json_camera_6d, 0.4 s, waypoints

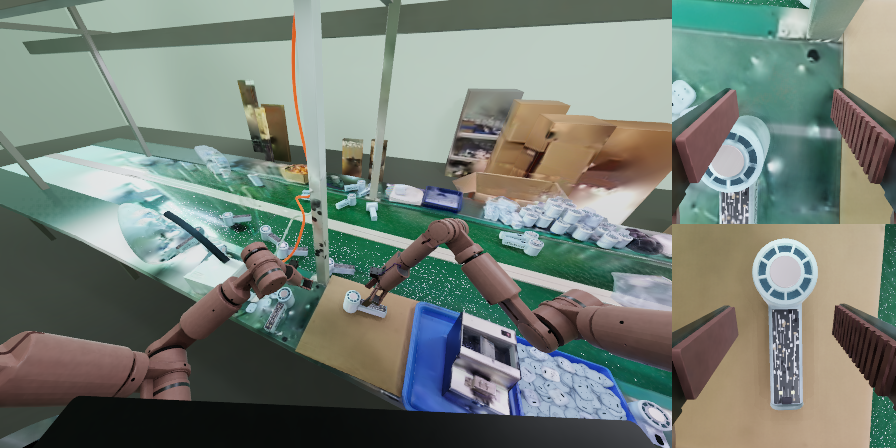R 102 233 718, -44 65 62, 25 -57 78, 62. L -129 212 763, 15 45 88, 95 18 -25, 62. Base. Camera 707, -1 -81 -59
{"right": {"position": [0.102, 0.233, 0.718], "rotation": [-0.862, -0.499, -0.087, 0.251, -0.569, 0.783], "gripper": 0.062}, "left": {"position": [-0.129, 0.212, 0.763], "rotation": [0.268, -0.875, 0.404, 0.952, 0.177, -0.249], "gripper": 0.062}, "base": [0.000, 0.000, 0.000]}

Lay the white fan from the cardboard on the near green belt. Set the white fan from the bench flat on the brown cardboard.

{"right": {"position": [0.102, 0.239, 0.722], "rotation": [-0.862, -0.499, -0.086, 0.252, -0.570, 0.782], "gripper": 0.061}, "left": {"position": [-0.130, 0.213, 0.761], "rotation": [0.268, -0.872, 0.411, 0.952, 0.173, -0.253], "gripper": 0.062}, "base": [0.000, 0.000, 0.000]}
